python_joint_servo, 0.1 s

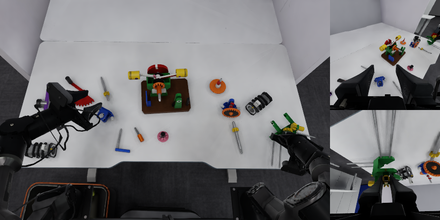R joints -51 75 -21 71 23 80, 224 -454 92, 61 -15 -78, 26 97 2, 17. L joints 21 65 -33 -74 53 104, 286 226 236, 66 -58 -48, -66 -75 0, 57. Camera -1 3 849, 39 -1 -92, 1 -100 2
right.servo_j([-0.890, 1.302, -0.364, 1.247, 0.403, 1.392])
right.gripper.move(0.017)
left.servo_j([0.374, 1.131, -0.571, -1.289, 0.924, 1.819])
left.gripper.move(0.057)

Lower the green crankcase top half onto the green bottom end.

right.servo_j([-0.813, 1.167, -0.393, 1.125, 0.395, 1.426])
right.gripper.move(0.000)
left.gripper.move(0.058)
